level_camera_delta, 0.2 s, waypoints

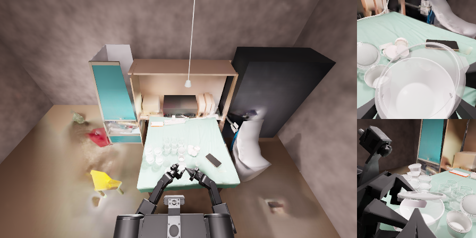R 83 1112 505, -82 -1 57, 57 0 82, 0. L 48 1150 531, 67 31 67, 72 -4 -70, 62. Camera 1305, 1 72 69, 100 -2 0

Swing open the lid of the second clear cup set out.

R486487520499491498500 L498501500501499500498
